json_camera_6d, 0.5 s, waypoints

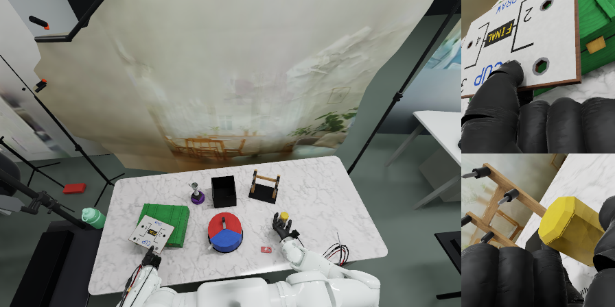R 309 363 1257, 51 -44 74, 85 39 -36, 61, tips -13 -101 206, -10 -177 205, -9 -122 125, 3 -126 100, 12 -120 79. L -413 485 1132, -26 -74 62, 4 63 77, 3, tips -9 138 211, -10 144 191, -22 124 120, -8 125 110, 5 126 101. Camera 1296, -3 -62 -78
{"right": {"position": [0.309, 0.363, 1.257], "rotation": [0.127, -0.811, -0.571, 0.851, 0.385, -0.357], "gripper": 0.061, "thumb": [-0.013, -0.101, 0.206], "index": [-0.010, -0.177, 0.205], "middle": [-0.009, -0.122, 0.125], "ring": [0.003, -0.126, 0.100], "little": [0.012, -0.120, 0.079]}, "left": {"position": [-0.413, 0.485, 1.132], "rotation": [0.965, -0.224, 0.137, 0.037, 0.631, 0.775], "gripper": 0.003, "thumb": [-0.009, 0.138, 0.211], "index": [-0.010, 0.144, 0.191], "middle": [-0.022, 0.124, 0.120], "ring": [-0.008, 0.125, 0.110], "little": [0.005, 0.126, 0.101]}}

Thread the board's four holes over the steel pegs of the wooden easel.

{"right": {"position": [0.309, 0.361, 1.257], "rotation": [0.115, -0.814, -0.570, 0.852, 0.376, -0.365], "gripper": 0.065, "thumb": [-0.013, -0.101, 0.206], "index": [-0.010, -0.177, 0.205], "middle": [-0.009, -0.122, 0.125], "ring": [0.003, -0.126, 0.100], "little": [0.012, -0.120, 0.079]}, "left": {"position": [-0.417, 0.477, 1.126], "rotation": [0.963, -0.230, 0.143, 0.033, 0.624, 0.781], "gripper": 0.000, "thumb": [-0.009, 0.138, 0.211], "index": [-0.010, 0.144, 0.191], "middle": [-0.022, 0.124, 0.120], "ring": [-0.008, 0.125, 0.110], "little": [0.005, 0.126, 0.101]}}
